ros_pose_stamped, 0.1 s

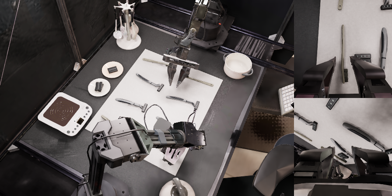R -13 -68 78, -4 68 -73, -78 -48 -40, 28. L -97 185 40, 49 -3 -87, 1 -100 5, 28. Camera -244 589 989, 27 -49 -83, -88 -48 0
right_pose: {position: {x: -0.0132, y: -0.0679, z: 0.0776}, orientation: {x: -0.841, y: 0.400, z: 0.176, w: 0.319}}
right_gripper: {position: 0.0284}
left_pose: {position: {x: -0.0974, y: 0.1855, z: 0.0398}, orientation: {x: 0.967, y: 0.011, z: 0.252, w: 0.020}}
left_gripper: {position: 0.0277}

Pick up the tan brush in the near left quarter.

right_pose: {position: {x: -0.0153, y: -0.0649, z: 0.0843}, orientation: {x: -0.854, y: 0.377, z: 0.194, w: 0.303}}
right_gripper: {position: 0.0283}
left_pose: {position: {x: -0.0947, y: 0.1858, z: 0.0310}, orientation: {x: 0.963, y: 0.017, z: 0.269, w: 0.011}}
left_gripper: {position: 0.0266}
